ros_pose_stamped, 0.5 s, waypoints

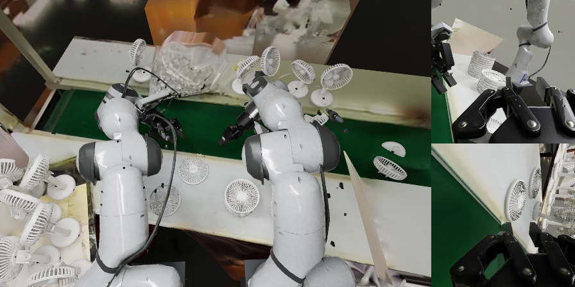R 540 -48 89, -44 71 -54, -32 44 84, 34. L 506 131 202, -68 -73 5, -66 65 38, 45. Camera 26 -1 1052, 47 -1 -88, -3 -100 0
right_pose: {position: {x: 0.5404, y: -0.0483, z: 0.0892}, orientation: {x: 0.259, y: -0.840, z: -0.462, w: 0.121}}
right_gripper: {position: 0.0344}
left_pose: {position: {x: 0.5063, y: 0.1313, z: 0.2020}, orientation: {x: 0.391, y: -0.568, z: 0.156, w: 0.707}}
left_gripper: {position: 0.0451}

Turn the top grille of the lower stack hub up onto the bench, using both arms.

right_pose: {position: {x: 0.5369, y: -0.0525, z: 0.0889}, orientation: {x: 0.260, y: -0.840, z: -0.455, w: 0.139}}
right_gripper: {position: 0.0341}
left_gripper: {position: 0.0450}
